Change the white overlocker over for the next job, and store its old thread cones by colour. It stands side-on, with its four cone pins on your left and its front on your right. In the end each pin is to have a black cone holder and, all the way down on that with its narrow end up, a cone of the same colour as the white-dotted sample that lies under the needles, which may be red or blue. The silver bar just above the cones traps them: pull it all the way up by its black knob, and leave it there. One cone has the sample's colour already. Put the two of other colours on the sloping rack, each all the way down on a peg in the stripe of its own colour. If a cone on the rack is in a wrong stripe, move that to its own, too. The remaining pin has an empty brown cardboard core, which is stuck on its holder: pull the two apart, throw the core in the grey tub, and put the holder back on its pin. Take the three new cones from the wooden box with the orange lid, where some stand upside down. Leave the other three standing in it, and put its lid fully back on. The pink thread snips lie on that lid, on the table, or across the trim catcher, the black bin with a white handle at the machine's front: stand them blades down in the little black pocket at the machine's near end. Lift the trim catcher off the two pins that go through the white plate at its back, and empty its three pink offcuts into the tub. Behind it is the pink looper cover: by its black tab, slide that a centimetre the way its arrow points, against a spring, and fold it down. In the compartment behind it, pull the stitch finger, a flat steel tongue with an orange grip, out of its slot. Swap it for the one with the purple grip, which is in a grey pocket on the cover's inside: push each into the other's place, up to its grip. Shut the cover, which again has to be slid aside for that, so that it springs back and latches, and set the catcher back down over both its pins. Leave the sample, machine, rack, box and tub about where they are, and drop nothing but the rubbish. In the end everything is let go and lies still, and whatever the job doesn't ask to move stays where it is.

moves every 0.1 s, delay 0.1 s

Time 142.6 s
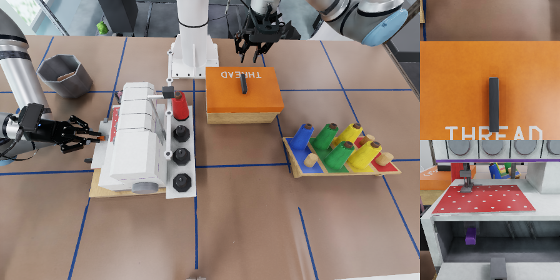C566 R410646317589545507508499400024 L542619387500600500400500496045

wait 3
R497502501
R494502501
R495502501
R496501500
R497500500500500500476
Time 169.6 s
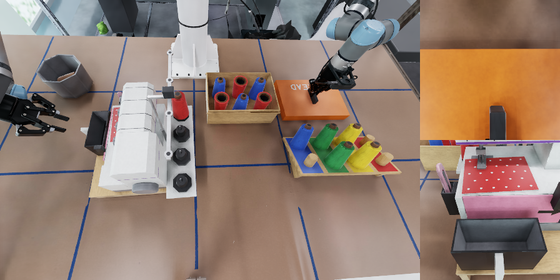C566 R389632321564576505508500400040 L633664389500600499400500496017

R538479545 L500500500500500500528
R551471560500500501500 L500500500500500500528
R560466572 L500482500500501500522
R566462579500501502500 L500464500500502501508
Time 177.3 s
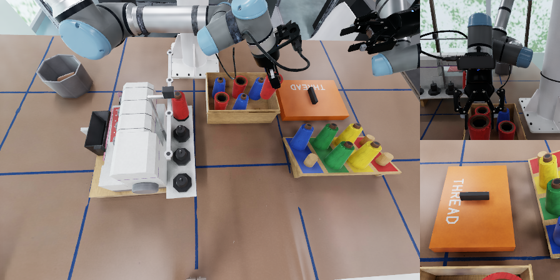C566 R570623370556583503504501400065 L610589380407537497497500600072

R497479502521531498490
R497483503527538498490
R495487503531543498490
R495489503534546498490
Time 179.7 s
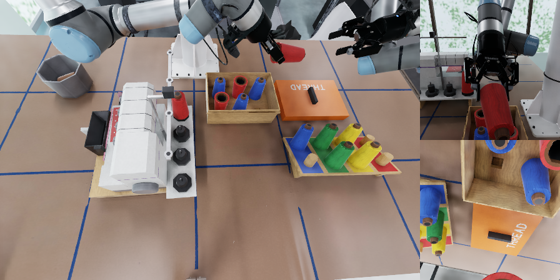C566 R565603378573568504484512598065 L601592380407537497497500600072

R498497501510510499490 L485507500
R498498501505506499490 L492504501
R499499500503503500490 L496502501
L498501501
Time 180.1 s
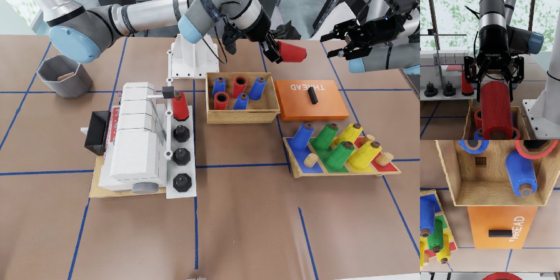C566 R565603378574567503495501600065 L597594379407538496496500600072

hold
hold
hold
hold
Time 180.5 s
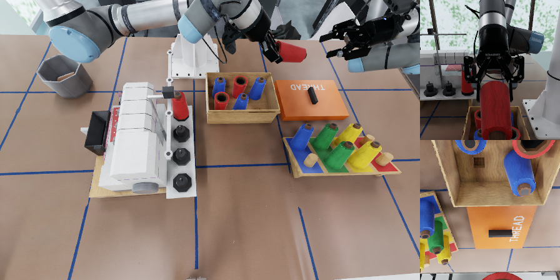C566 R564603379574567503496500600065 L596595380408538496496500600072

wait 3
L487509501499500504500
L473518501499499508500
L462522501499499509500
L456524500500499508500
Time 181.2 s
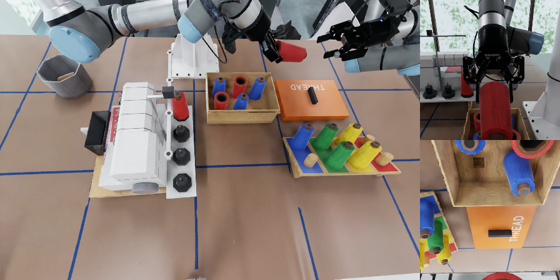C566 R564602379574567503496500600065 L594596380406535496496500600072

L456521500500499505500
L458518499
L469512499
L478507499
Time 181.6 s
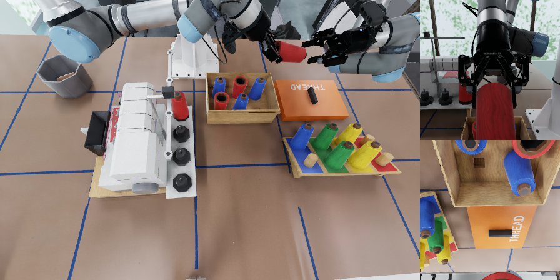C566 R564602379574567503496500600065 L584601380405530495495500600072

L487504499500500500460
L493502499500500500460
L496501499500500500460
L498500499
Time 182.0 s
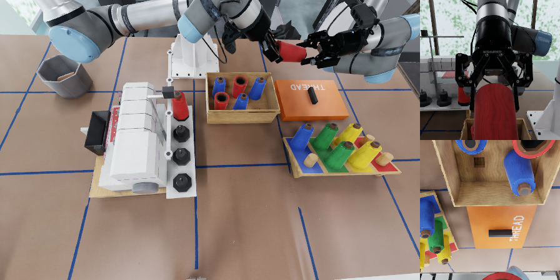C566 R564602379574567503496500600065 L580603380405530495495500600066

L499500500500500500460
L499500500500500500460
L500499500500500500460
L500499500500500500460
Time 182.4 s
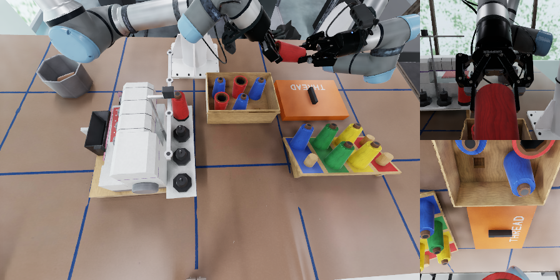C566 R564603379574567503496500600065 L579603380405530495495500600049

R500499500500500500516
R500499500500500500516
R500499500500500500516
R500499500500500500516
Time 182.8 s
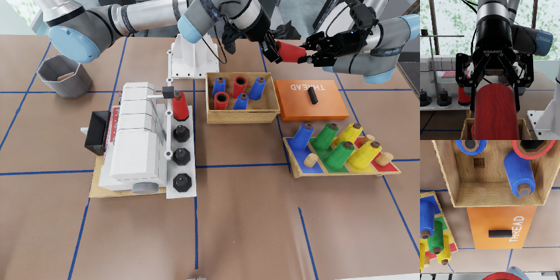C566 R564603378574567503496500600065 L579603380405530495494500600049

R487487500500500500514
R474475499
R454466499495495500500 L493500492506497499490
R439461499491491500500 L486500484513495498490
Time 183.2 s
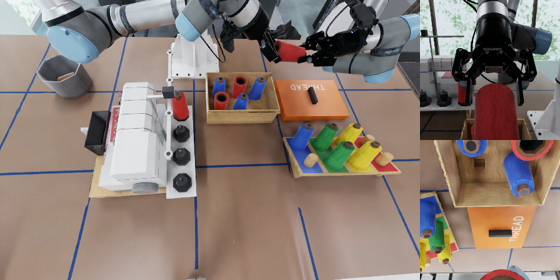C566 R562600378574568503496500600081 L579603380405530495495500600049

R430470500481481501500 L472500470524490496490
R425481501473473502500 L462500459533486494490
R424492502466466503500 L452500449541481493490
R424499502462462503500 L445500442547478492490
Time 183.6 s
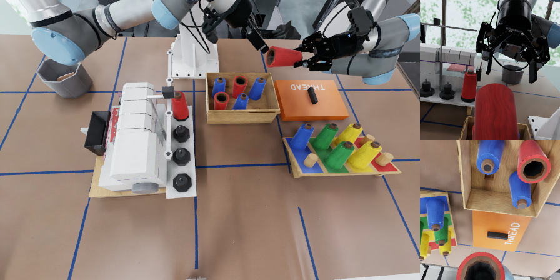C566 R546593378573569504483513598080 L574603373406534494487483598049

R424504503460459503500 L442500438550475491490
R424506503459457503500 L439500436551474491490
R423507503459456503500 L439500435552472491490
R423507503459456503500 L438500434551471492490
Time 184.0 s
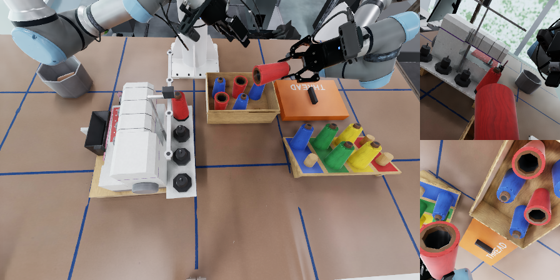C566 R528594378569572504452541578080 L560603359411544492467448579049

R423507502459455503500 L438500434551470492490
R423507502460454503500 L438501433550468492490
R423507502460453503500 L438501433549467492490
R423507503461453503500 L438500433549466491490
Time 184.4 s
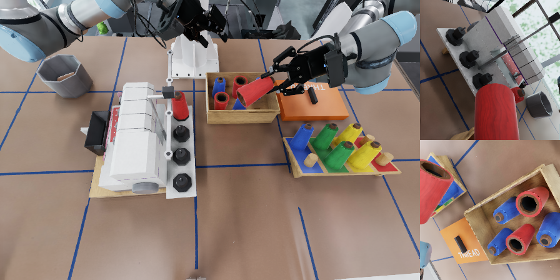C566 R510596379566575505429560537080 L545603343416554491448425540049

R419508503459450503500 L439500434548465491490
R415508503458447504500 L439500434547464491490
R412508503457444504500 L439500434546462491490
R409508503456442504500 L438500434545461491490
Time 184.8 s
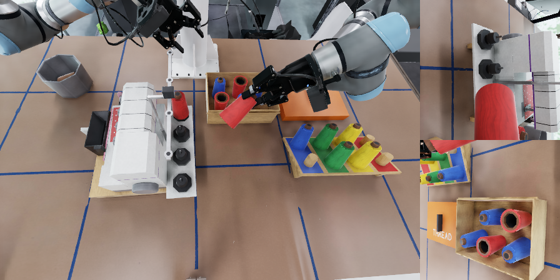C566 R490598379562579505423561484080 L530603327423563492437423492049

R408509503456441504500 L438500433544460491490
R407509504457440504500 L438500433543459490490
R409508504458440504500 L438500433541458490490
R410508504459440504500 L438499434540457490490
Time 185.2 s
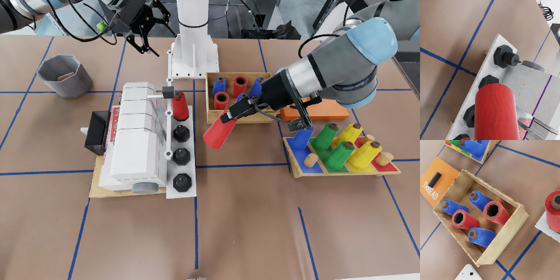C566 R468601380556583504442543430080 L515604311431572493442439445049

R419507503464445504494 L438499434539456490490
R427506503468450503494 L438499434538454490490
R442504503475460503494 L440499436536455490490
R454503502480468502490 L442499438534456490490
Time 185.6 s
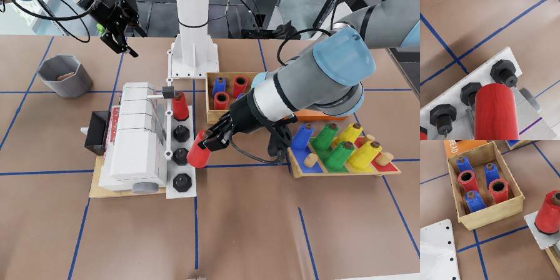C566 R448603380552586503481515403078 L500604295440580495465468412049

R470501502487479501500 L451509447528462491490
R482500501492487501500 L459519456523468492490
R491499501496493500500 L472529470516478494490
R496499501498497500500 L481537483510486496490
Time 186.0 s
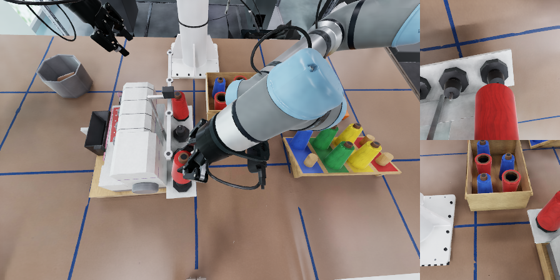C566 R439604380550587502502502400071 L487606282448585497495493400049

R498498501 L489530491506493498490
L494521496503497499490
L497513499
L498507500
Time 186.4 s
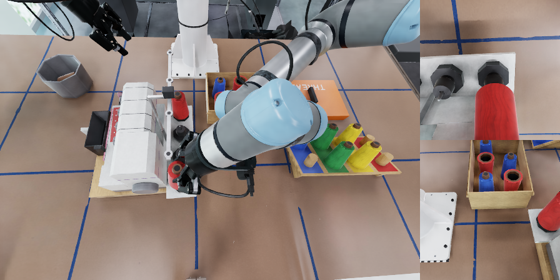C566 R438604381550587502504500400070 L484613278450587498503499400049

L498504500
L498502500
hold
hold
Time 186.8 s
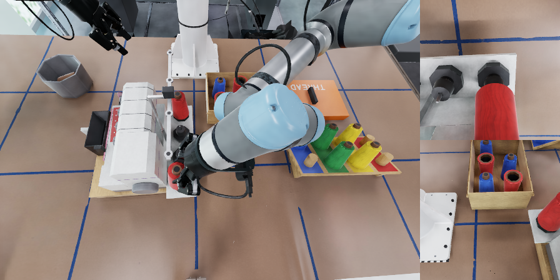C566 R438603381550587502504500400070 L484614278450587498504500400049

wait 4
L505501502
L509502504
L509502504
L510504503
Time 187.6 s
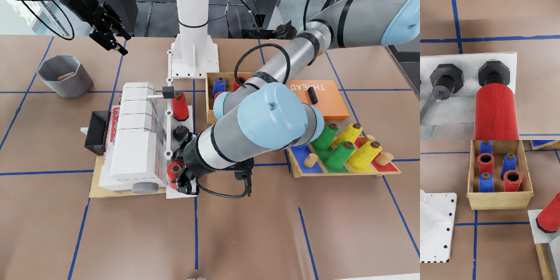C566 R438603381550587502504500400070 L484614279450587498503500400049

L506506501
L503509500
L500512500
L498515499
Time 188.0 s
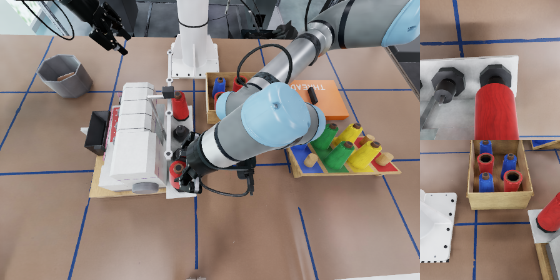C566 R438603381550587502504500400070 L485615279450587498503500400049

L500522499
L502526498
L503526498
L503524498
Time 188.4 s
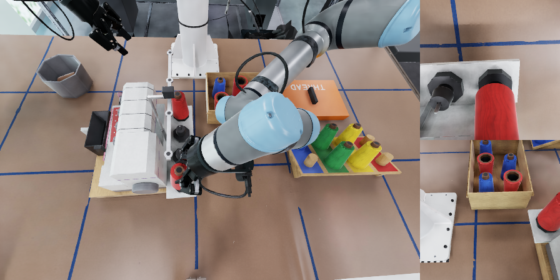C566 R438603381550587502504500400070 L485619279450587498503500400049

L502517499
L501511500
L500506500
L500503500
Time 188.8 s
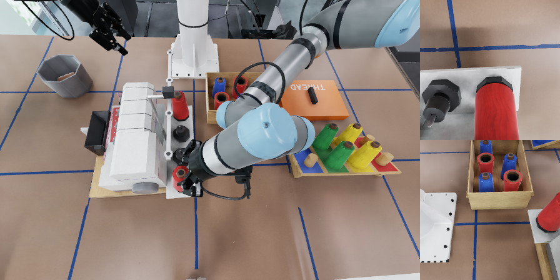C566 R438603381550587502504500400070 L485624279450587498503500400049

hold
hold
hold
hold
R517505502500497500500 L500500500500500500521
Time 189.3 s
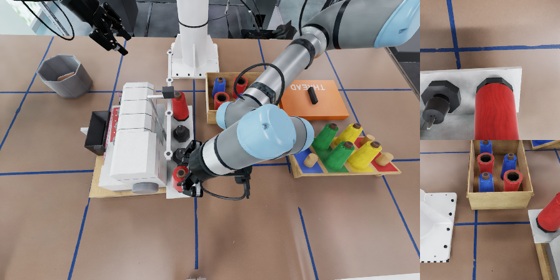C566 R438603381550587502504500400070 L485625279450587498503500400049

R534510504500494499500 L500500500500500500521
R560517507500490499500 L500500500500500500521
R580523509500486498500 L500500500500500500521
R596527511500484498500 L510484501500500500519
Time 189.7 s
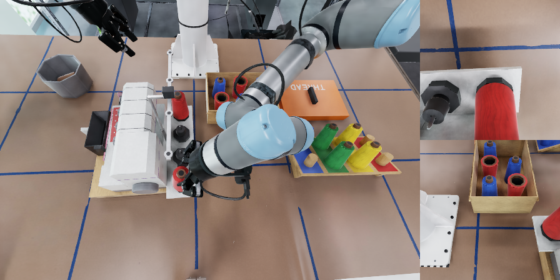C566 R445606382550586504508500400070 L485625279450587498503500400058

R605529513501482498500 L519469501
R610530514501482498500 L537457512494508502500
R613531515501481498500 L555451520489515503500
R614531515501481498500 L566458536481526506500
